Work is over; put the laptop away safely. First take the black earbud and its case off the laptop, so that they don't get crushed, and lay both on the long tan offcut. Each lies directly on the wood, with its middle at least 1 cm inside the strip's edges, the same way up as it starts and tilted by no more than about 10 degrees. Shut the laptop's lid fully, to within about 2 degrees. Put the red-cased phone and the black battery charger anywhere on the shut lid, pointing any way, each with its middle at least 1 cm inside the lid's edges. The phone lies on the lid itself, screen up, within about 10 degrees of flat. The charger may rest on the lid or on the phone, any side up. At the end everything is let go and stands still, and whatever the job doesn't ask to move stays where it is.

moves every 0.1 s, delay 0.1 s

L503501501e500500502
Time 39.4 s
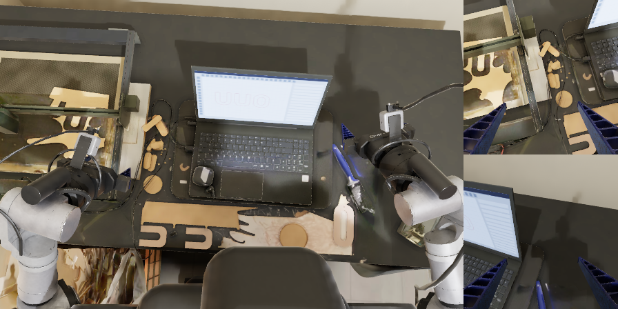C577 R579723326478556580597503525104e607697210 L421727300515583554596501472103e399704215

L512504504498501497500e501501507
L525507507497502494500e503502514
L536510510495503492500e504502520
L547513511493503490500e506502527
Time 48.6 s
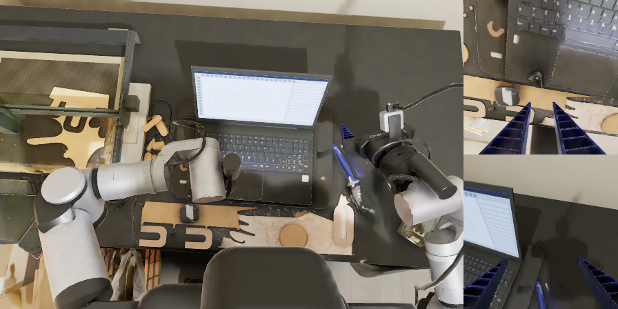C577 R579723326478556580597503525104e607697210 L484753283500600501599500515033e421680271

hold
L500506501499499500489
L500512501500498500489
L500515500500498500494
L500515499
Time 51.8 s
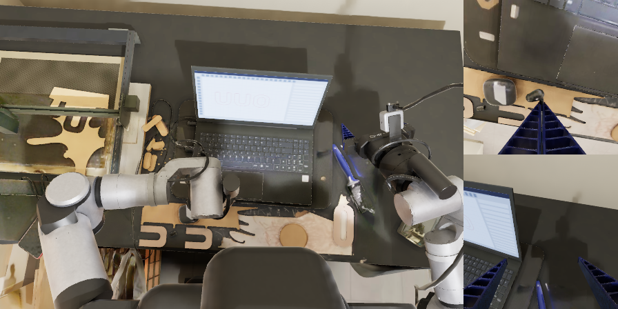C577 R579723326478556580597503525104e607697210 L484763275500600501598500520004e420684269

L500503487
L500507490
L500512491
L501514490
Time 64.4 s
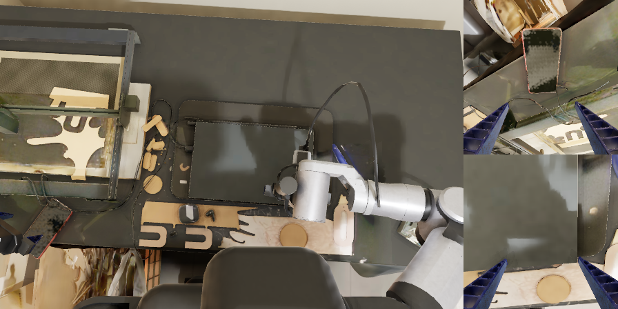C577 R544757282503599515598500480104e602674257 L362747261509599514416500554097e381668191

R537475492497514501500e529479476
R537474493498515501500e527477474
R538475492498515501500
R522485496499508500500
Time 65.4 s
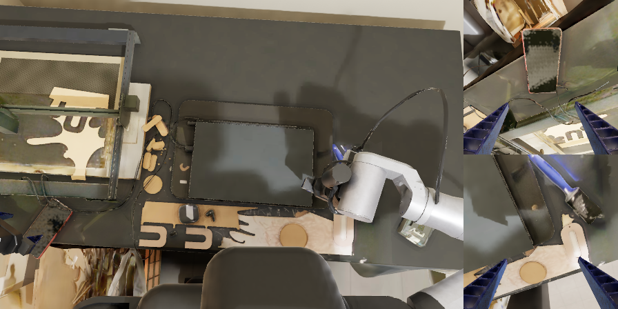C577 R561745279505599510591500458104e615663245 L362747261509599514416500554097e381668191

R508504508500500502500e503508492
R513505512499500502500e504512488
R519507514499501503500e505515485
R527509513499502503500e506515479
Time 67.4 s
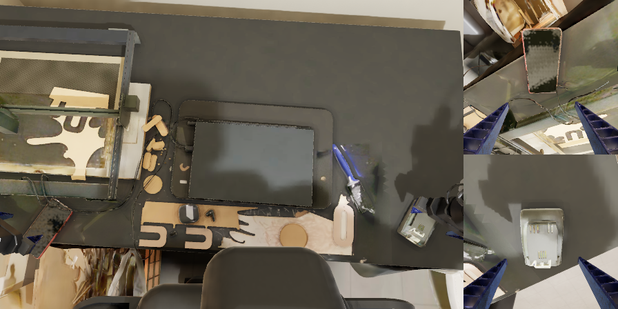C577 R632757263500600500583500444104e620675205 L362747261509599514416500554097e381668191

hold
R501507499500501500500
R500513499500502500500
R500516498
R500515500500502500500
R500516500500503500500
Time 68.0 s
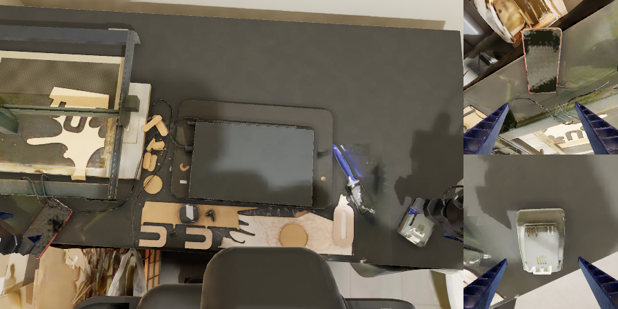C577 R632763262500600500581500442104e619677205 L362747261509599514416500554097e381668191

R500516501
R500515500
R500513501500501500500
R500509501
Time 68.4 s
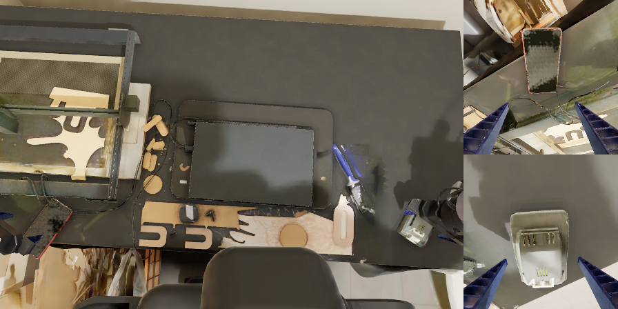C577 R632769262500600500580500440104e618680206 L362747261509599514416500554097e381668191

R500507501
R501507501
R501507501
R500507501
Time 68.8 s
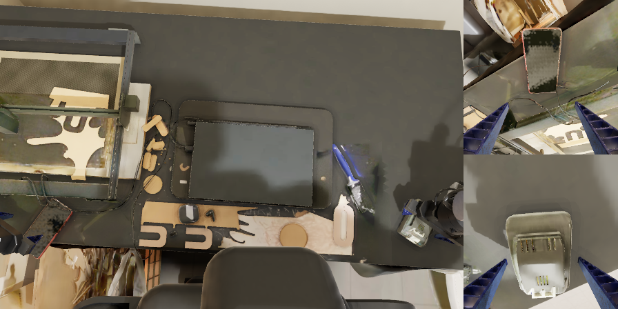C577 R632772262500600500579500439104e618682206 L362747261509599514416500554097e381668191

R500505501
R500504501
R501503501
R500502501
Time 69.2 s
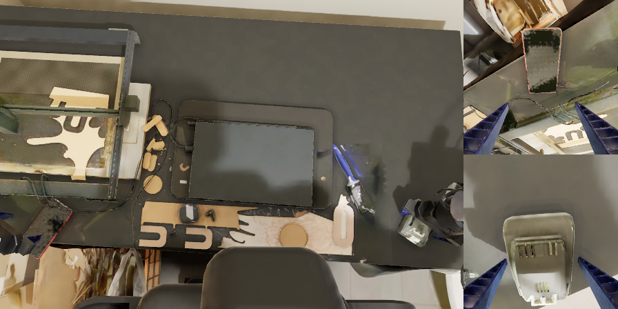C577 R632773262500600500579500439104e617683207 L362747261509599514416500554097e381668191

hold
hold
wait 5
R500500500500500500460
R500500500500500500460
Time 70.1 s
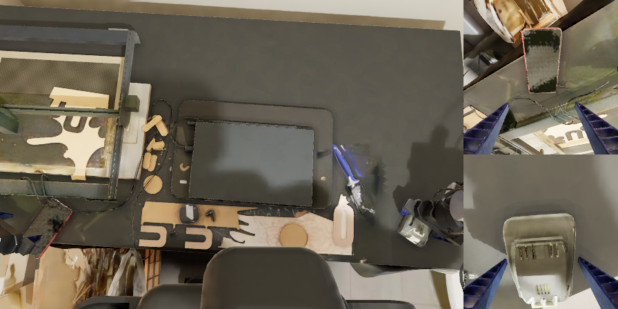C577 R632774262500600500580500439091e617683207 L362747261509599514416500554097e381668191

R500500500500500500469
R500500500500500500486
R500500500500500500485
R500500500500500500485
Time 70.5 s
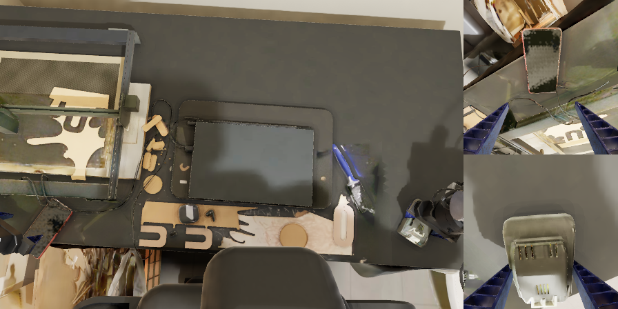C577 R632774262500600500580500439076e618682207 L362747261509599514416500554097e381668191

R500484500
R499467501
R486459508
R469460512
R458464516
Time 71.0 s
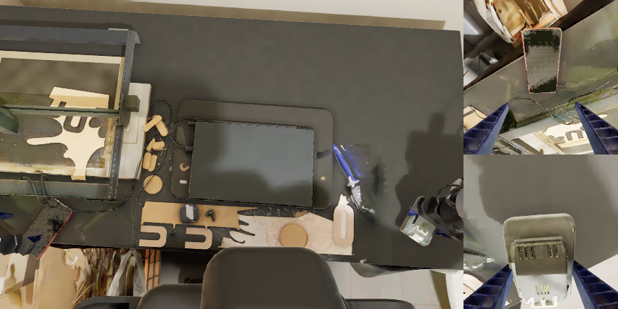C577 R625759264500600500579500439076e619678207 L362747261509599514416500554097e381668191

R457468517
R459479518
R465488515e504490518
R467492513e504489519
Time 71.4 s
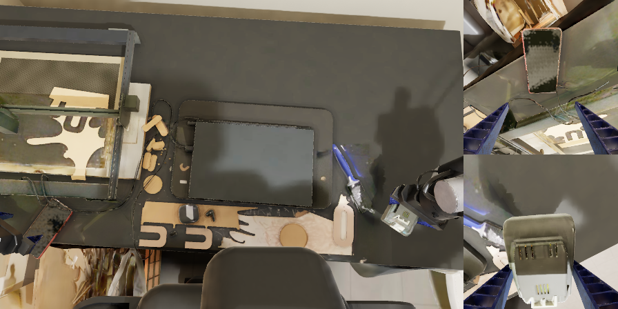C577 R608751271500600500579500439076e620676212 L362747261509599514416500554097e381668191

R480495509
R478499509
R472501511
R465501514e497501523
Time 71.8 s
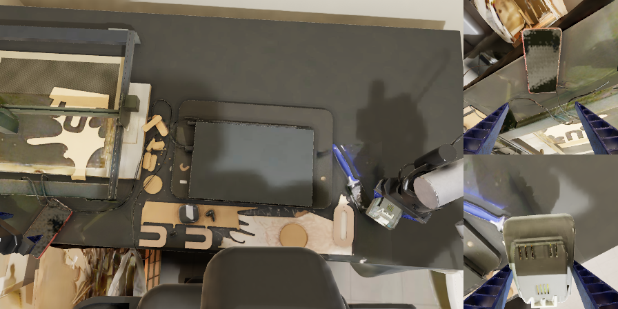C577 R598750275500600500579500439076e620675219 L362747261509599514416500554097e381668191

R478500509e500493517
R479501509
R472502511
R464501514
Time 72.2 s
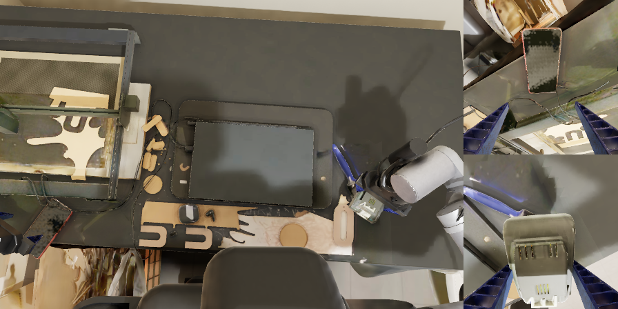C577 R587751279500600500579500439076e618676227 L362747261509599514416500554097e381668191

R477500509e496498518
R477500509e496495519
R474501511
R466502514
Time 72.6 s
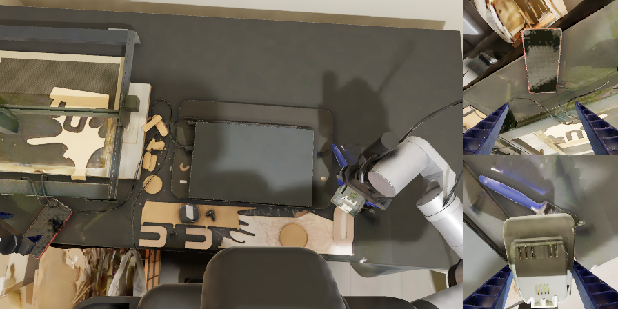C577 R575752284500600500579500439076e615679235 L362747261509599514416500554097e381668191

R478501510
R478501509e492497519
R473502511e488497524
R467501514
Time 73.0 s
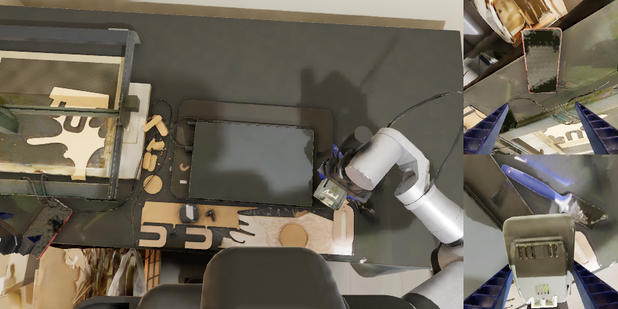C577 R564753288500600500579500439076e609682244 L362747261509599514416500554097e381668191

R479501509
R479501509
R473502512e483498522
R465501514e479496526
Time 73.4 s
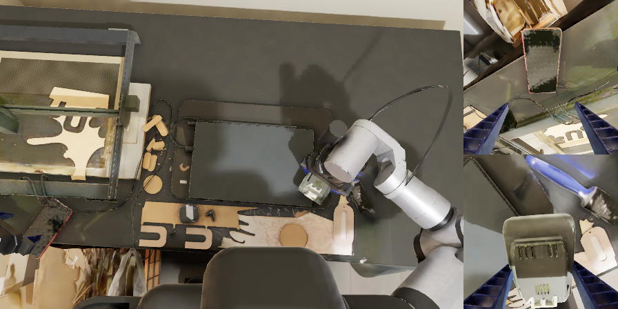C577 R553754292500600499579500439076e602684252 L362747261509599514416500554097e381668191

R479500510
R479503509
R473507512
R467508513e474499520
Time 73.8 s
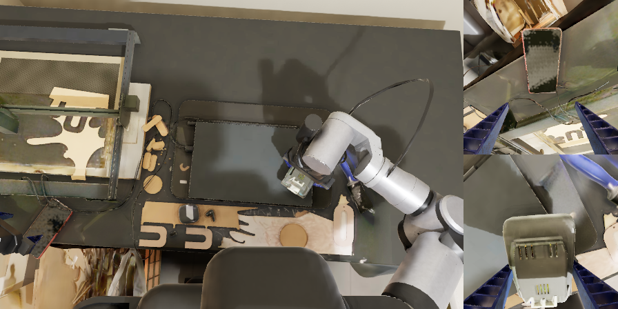C577 R542756297500600500580500440076e595684259 L362747261509599514416500554097e381668191

R482504508e487493514
R493511505
R495521503
R495517501
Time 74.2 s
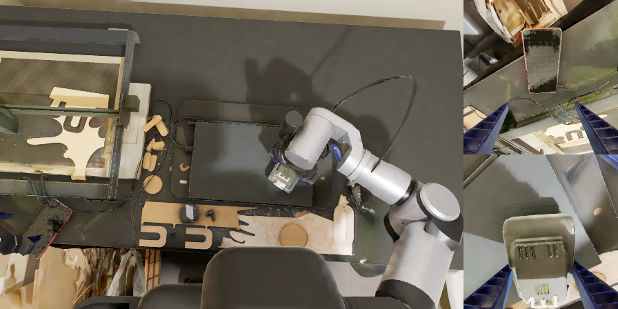C577 R536761300500600500580500440076e589684263 L362747261509599514416500554097e381668191

R499508499
R501502500500500500529
R500501499500500500529
R500500499500500500521
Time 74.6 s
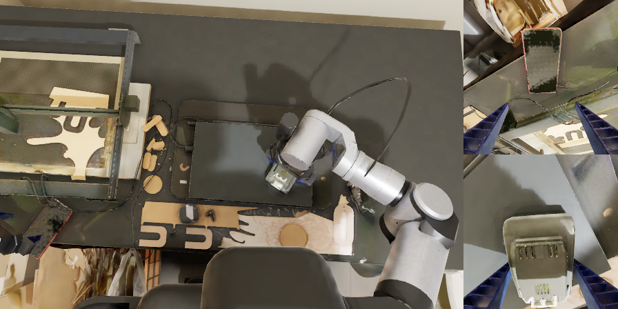C577 R536763300500600500580500440099e588686263 L362747261509599514416500554097e381668191

R500500499500500500505
hold
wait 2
R501486500
R501471500
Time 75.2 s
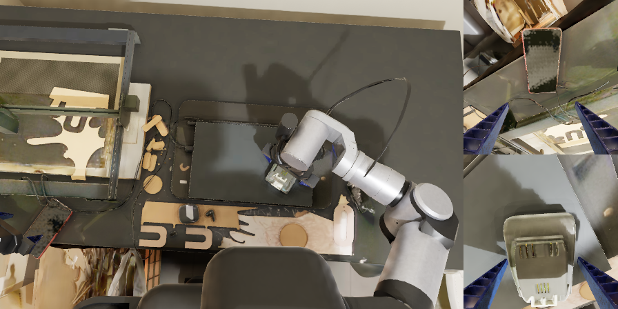C577 R536762299501600499580499440103e589684264 L362747261509599514416500554097e381668191

R511460502
R521458500e524469500
R533463499e531466494
R540468499
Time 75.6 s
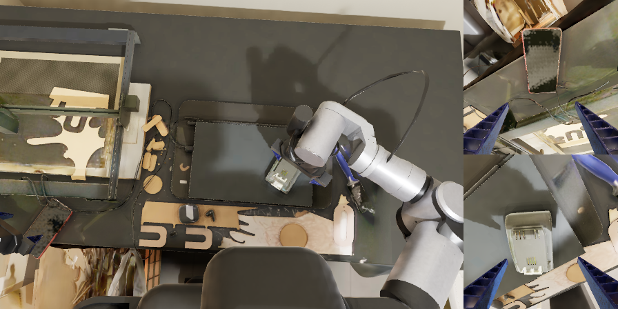C577 R544746298500600500580500439103e597675262 L362747261509599514416500554097e381668191

R544471498
R544472497
R543472496
R542472496e525467478
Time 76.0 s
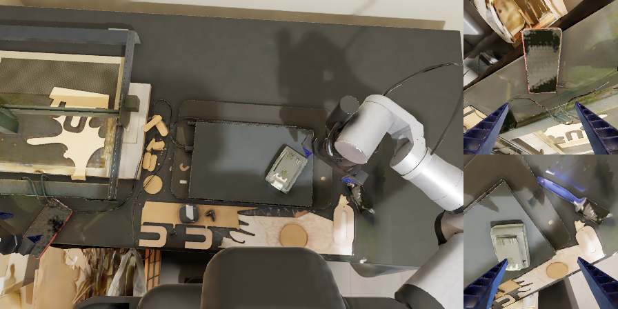C577 R562734297500600500580500440103e608665256 L362747261509599514416500554097e381668191

R525484498e514477487
R508495501
hold
hold
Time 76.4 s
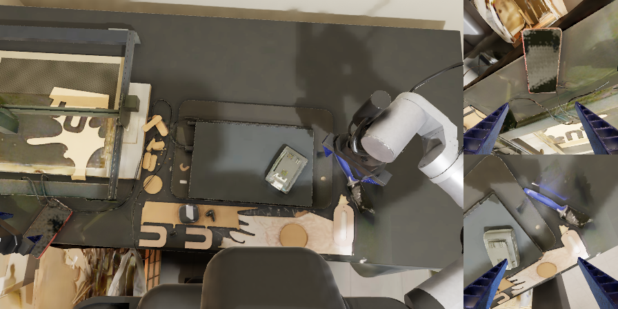C577 R569730296501600500580500439103e612659252 L362747261509599514416500554097e382670191

hold
L497513500501499500500e502509501
L494544499e506528506
L499569498e511542512
L507560499499500498500e510535513
L506528501e505516508
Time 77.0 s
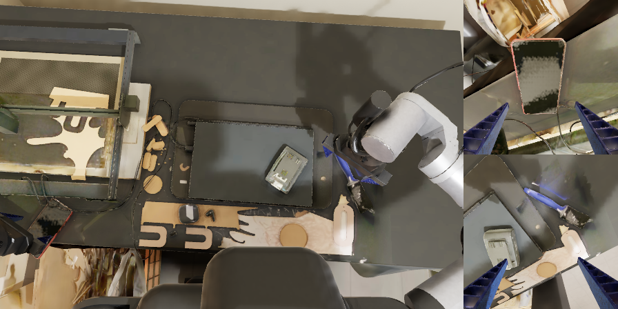C577 R569730296500600500580500440103e612659252 L362768261509599514415500553097e384678193

L501506502
hold
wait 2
L500506500
L500512500
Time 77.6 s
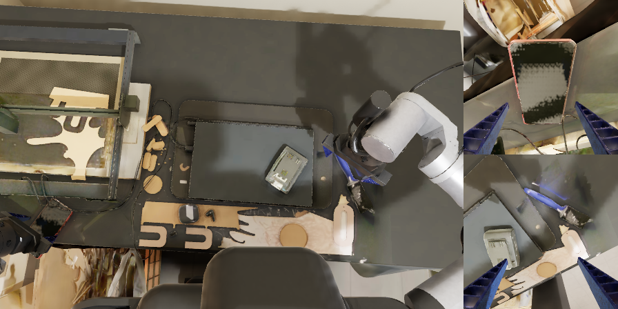C577 R569730296500600500580500440103e612659252 L361770262509598515416500554097e385682195

L501516500500501500500
L501511500
L501506500
L500504500
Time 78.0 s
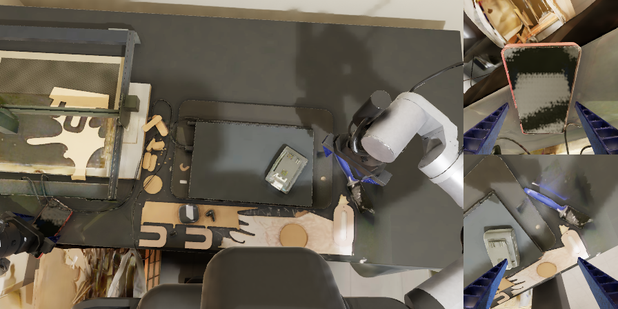C577 R569730296500600500580500440103e612659252 L362775262509599515416500554097e386684196

L501503500500500500465
L501502500500500500465
L501501500500500500478
L501501500500500500486
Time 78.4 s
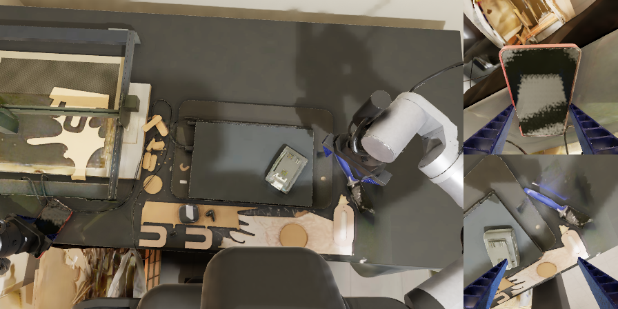C577 R569730296500600500580500440103e612659252 L361775261509599515416500554077e386684196

L501501500500500500486
L501501500500500499486
L501492488
L501483476
L500465481
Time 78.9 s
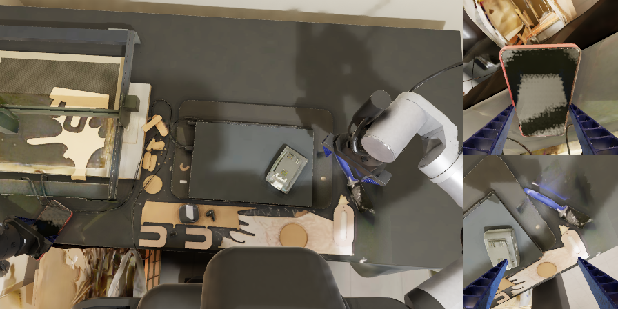C577 R569730296500600500580500440103e612659252 L362772257510598515416500554077e386681193

L500451494
L511449502
L525457500
L539464499
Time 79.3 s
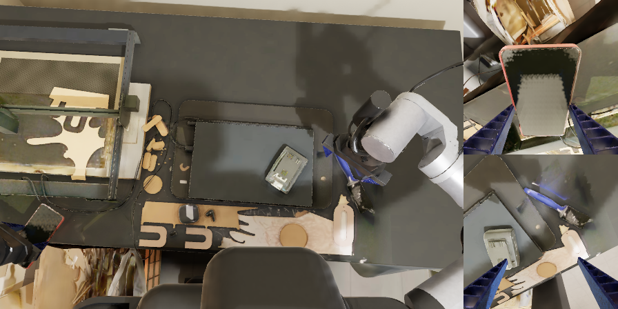C577 R569730296500600500580500440103e612659252 L367754255510598514416501554077e385673185

L543468501
L546470500
L545470500
L545470500
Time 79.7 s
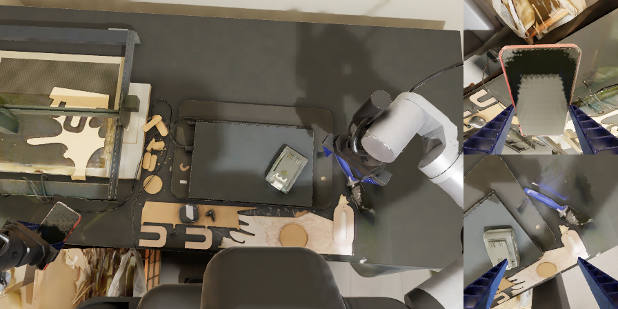C577 R569730296500600500580500440103e612659252 L385741256510598515416500554077e387668179

L545470500
L545470500
L544471500
L525483500
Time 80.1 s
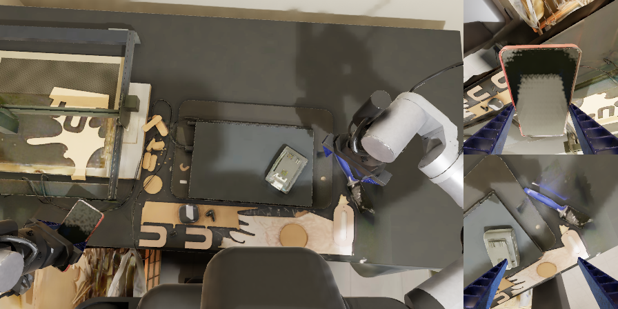C577 R569730296500600500580500440103e612659252 L404729255510598514415501553077e387666178

L507494501
hold
hold
hold
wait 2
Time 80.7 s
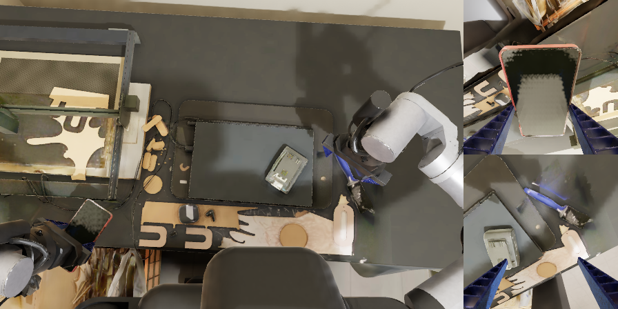C577 R569730296500600500580500440103e612659252 L406728256510598515416500554077e386665179

hold
L501501501e500501501
L503503504500499499490e500505502
L506507508501498496490e500511505
L510510513502497494490e500517507
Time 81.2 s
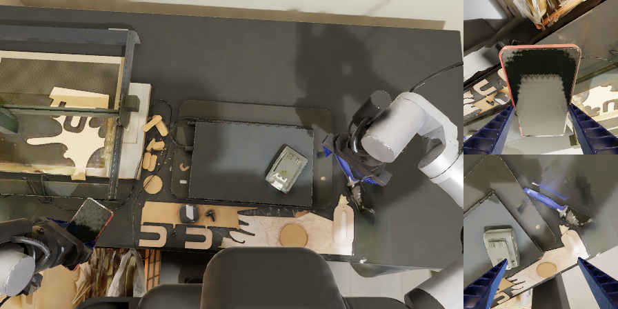C577 R569730296500600500580500440103e612659252 L407729257512598515416502554077e386668181

L514513518502496492490e501522511
L519515522502497491490e501526516
L524518525502497490490e502530521
L530519529501498489490e503532526
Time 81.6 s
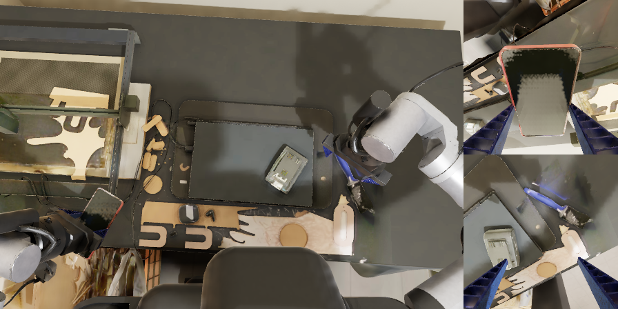C577 R569730296500600500580500440103e612659252 L414735266522596518414510550077e386677188

L536520531500499488490e504532531
L543520532499501488490e506532536
L549520532499502489490e508531540
L554519533499504491490e511528544
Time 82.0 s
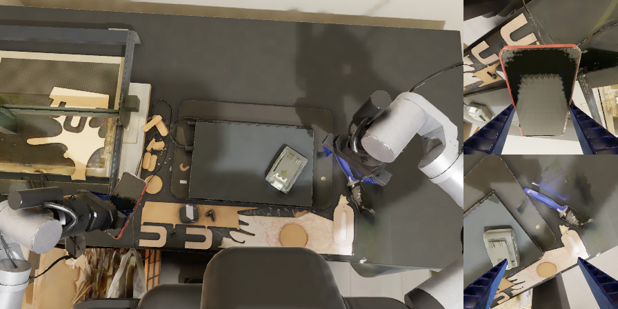C577 R569730296500600500580500440103e612659252 L431743278537591517417524550077e389690202

L558517531498507492490e513525549
L562515528498509494490e516520553
L562514525498510497490e518515553
L561513521498511499490e520510554
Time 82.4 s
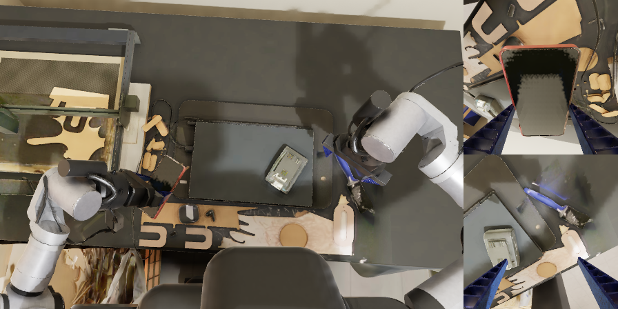C577 R569730296500600500580500440103e612659252 L455750290545589510425532558077e395698222

L558512518499512502490e522505554
L553511515500512505490e524500552
L547510513501512507490e525495550
L540510512502512509490e525491546
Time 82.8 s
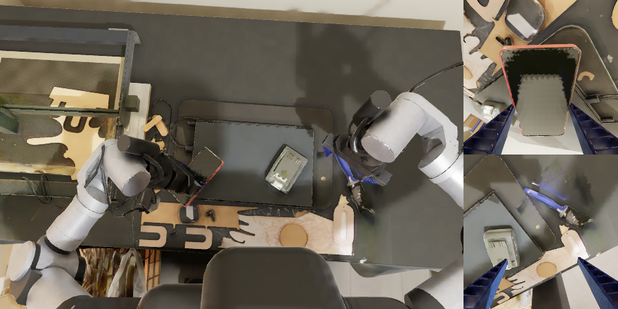C577 R569730296500600500580500440103e612659252 L477754296540591502434528570077e404698243

L533509512504511510490e525488542
L526508512505510511490e523486537
L519507512505509511490e522485532
L514505512505508510490e520485527
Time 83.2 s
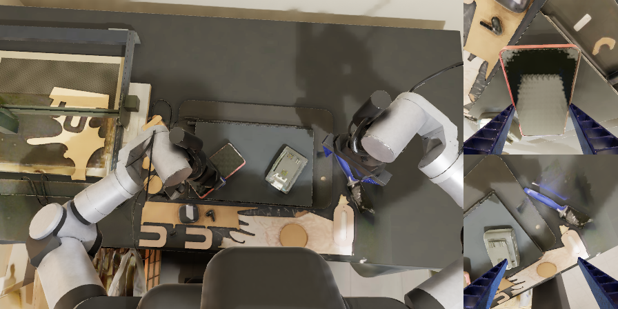C577 R569730296500600500580500440103e612659252 L487757301526597503441513580077e413693258

L509504512505506509490e517486521
L506503511505505508490e514488516
L504502508504504506490e510491512
L503502505502502503490e506495506
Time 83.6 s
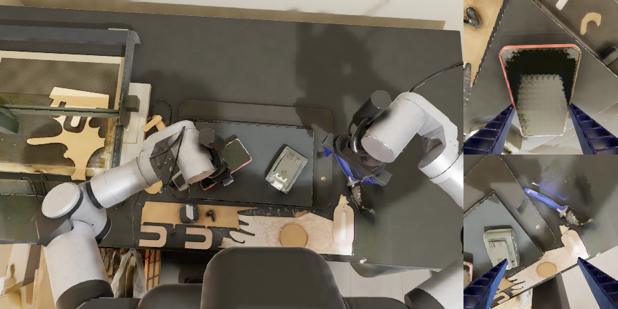C577 R569730296500600500580500440103e612659252 L490758306515598508446501584077e419689265

L502501502e502498502
hold
hold
hold
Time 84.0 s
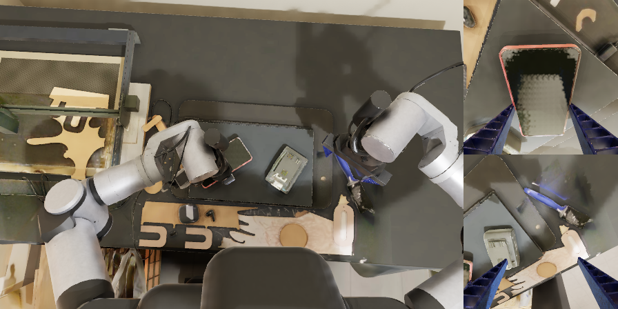C577 R569730296500600500580500440103e612659252 L490759306514599509447500585077e420688267

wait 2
L501506500
L501512500
L499516499
L499516498
L499511498
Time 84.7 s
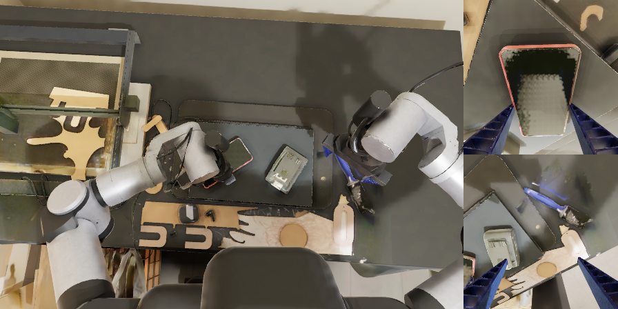C577 R569730296500600500580500440103e612659252 L490764307515598509446500584077e421689266

L500507498
L500503499500501500520
L500502499500501500520
L499502499500501500514
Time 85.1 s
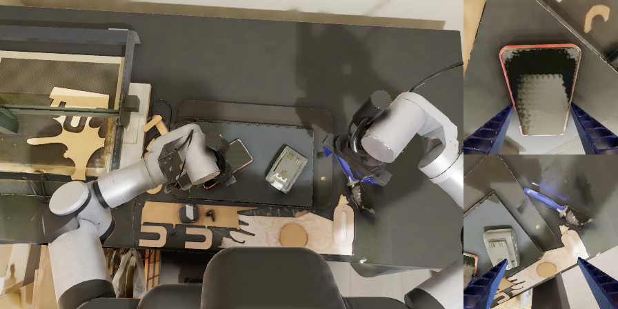C577 R569730296500600500580500440103e612659252 L490765306515598509446500584093e421690266

L499502499
L499501499
L498501499
L498501499
L494491498
L489481498
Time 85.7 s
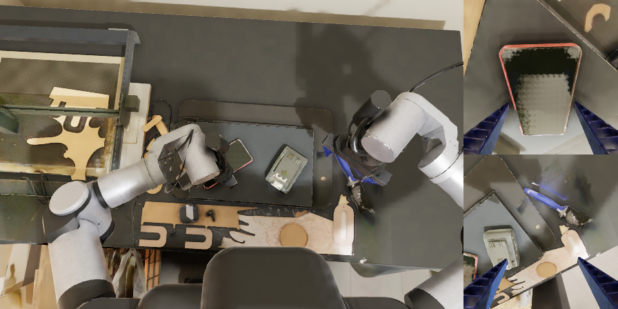C577 R569730296500600500580500440103e612659252 L490764306515598509447500585095e419689265

L477476498
L468476497
L461477496500500501505
L462477495500501501505
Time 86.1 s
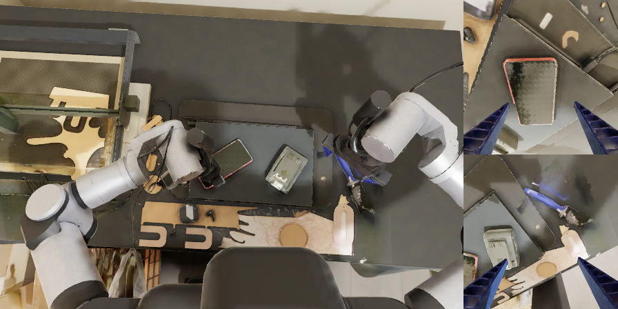C577 R569730296500600500580500440103e612659252 L478754305515598509446500584096e410683263

L463477495500501500507
L463478495500500500505
L477488497
L493497498
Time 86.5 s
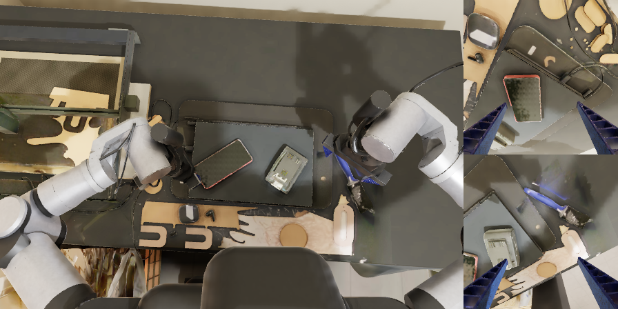C577 R569730296500600500580500440103e612659252 L465745305515598510446500584102e400677259

L500502497
L499502498
L499502498
L499502498
L499502498
L499502498
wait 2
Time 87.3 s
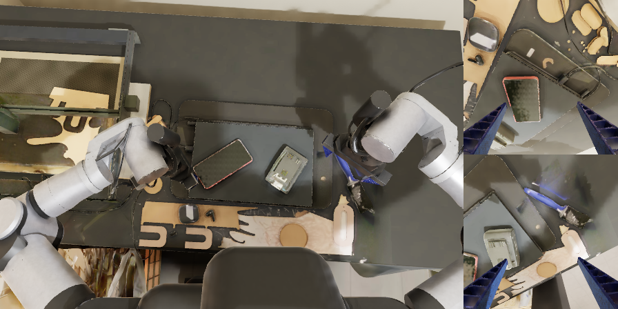C577 R569730296500600500580500440103e612659252 L465745304515598510446500584102e399677258

hold
hold
hold
hold
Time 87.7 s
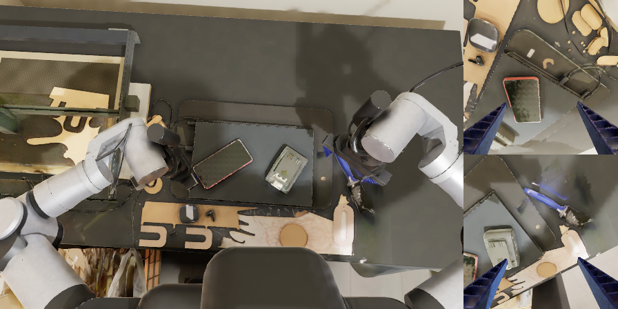C577 R569730296500600500580500440103e612659252 L465745304515598509446500584102e399677258

hold
hold
hold
hold
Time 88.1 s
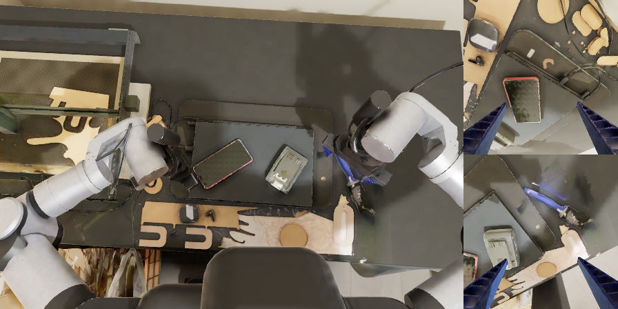C577 R569730296500600500580500440103e612659252 L465745304515598509446500584102e399677258

hold
hold
hold
hold
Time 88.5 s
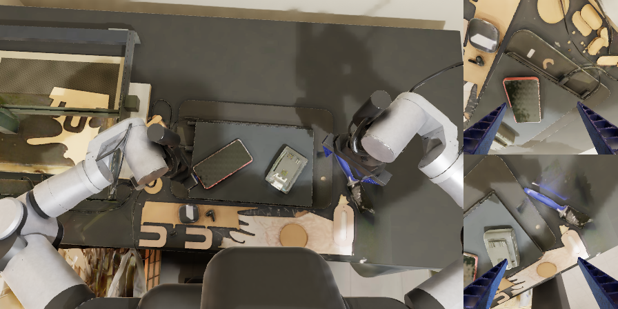C577 R569730296500600500580500440103e612659252 L465745304515598509446500584102e399677258

hold
hold
hold
hold
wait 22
done
